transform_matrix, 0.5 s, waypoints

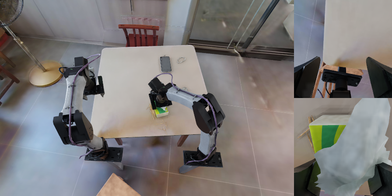R 298 -39 39, 32 7 -95, 30 -95 3, 69. L 277 345 176, 28 8 -96, 26 -97 0, 86. Camera -163 19 920, 51 3 -86, 5 -100 -1
right matrix: 0.901 0.296 0.317 0.298 0.288 -0.955 0.073 -0.039 0.325 0.026 -0.945 0.039; gripper: 0.069
left matrix: 0.924 0.257 0.283 0.277 0.246 -0.966 0.075 0.345 0.293 0.000 -0.956 0.176; gripper: 0.086

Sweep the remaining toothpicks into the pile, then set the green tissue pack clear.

right matrix: 0.920 0.267 0.286 0.289 0.264 -0.963 0.052 -0.037 0.289 0.027 -0.957 0.048; gripper: 0.028
left matrix: 0.922 0.252 0.293 0.277 0.240 -0.968 0.078 0.345 0.304 -0.002 -0.953 0.176; gripper: 0.087
